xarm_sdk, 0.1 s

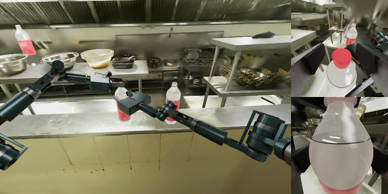R 778 133 195, 70 71 -1, 71 -70 0, 80. L 779 130 273, 31 -91 -27, -95 -32 0, 56. Base. Head 0 31. Camera 98 0 592, 86 0 -52, -1 -100 -1
right.set_servo_cartesian([777.8, 133.0, 195.1, -161.2, -89.5, 26.8])
right.set_gripper_position(850)
left.set_servo_cartesian([779.5, 130.4, 273.1, -179.4, -74.5, -72.2])
left.set_gripper_position(597)
base.move(0.0, 0.0, 0.0)
head.move(0.0, 31.4)

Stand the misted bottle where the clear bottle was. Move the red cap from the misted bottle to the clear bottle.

right.set_servo_cartesian([776.6, 130.7, 215.0, -133.9, -89.9, -0.2])
left.set_servo_cartesian([773.7, 145.5, 282.9, -179.6, -74.4, -72.1])
left.set_gripper_position(595)
head.move(0.0, 31.3)
